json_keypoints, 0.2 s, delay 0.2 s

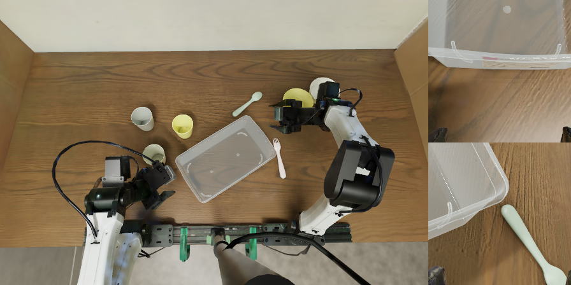R 389 -192 132, 27 78 -57, 90 1 44, 64. L 153 162 135, 27 -55 -79, -84 -54 9, 62. Camera 33 15 910, 32 0 -95, -1 -100 0
{"right": {"points": [357.3, -285.1, 200.7, 351.6, -192.3, 113.9, 427.3, -191.3, 151.0]}, "left": {"points": [121.3, 227.5, 230.3, 119.2, 139.8, 138.8, 187.8, 183.9, 131.6]}}

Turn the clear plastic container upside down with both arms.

{"right": {"points": [370.9, -281.6, 204.0, 364.0, -192.0, 114.2, 437.2, -185.6, 153.7]}, "left": {"points": [122.0, 227.1, 232.6, 120.6, 139.6, 140.9, 188.9, 183.2, 134.3]}}
